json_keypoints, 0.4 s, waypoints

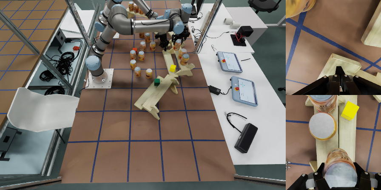R 749 -135 221, 0 0 -100, -99 -12 0, 65. L 669 -29 58, 26 -39 -88, 84 54 1, 0. Camera 428 -1130 1005, -1 49 -87, 100 0 -1
{"right": {"points": [748.8, -135.0, 340.7, 791.3, -130.1, 220.9, 707.2, -140.4, 220.6]}, "left": {"points": [638.2, 17.9, 163.8, 677.4, -23.7, 57.8, 660.5, -34.4, 57.6]}}

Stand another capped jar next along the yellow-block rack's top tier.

{"right": {"points": [786.1, -149.3, 314.3, 808.7, -146.7, 194.4, 764.3, -152.1, 194.3]}, "left": {"points": [637.6, 18.4, 162.2, 676.3, -22.8, 55.8, 659.2, -33.6, 55.7]}}
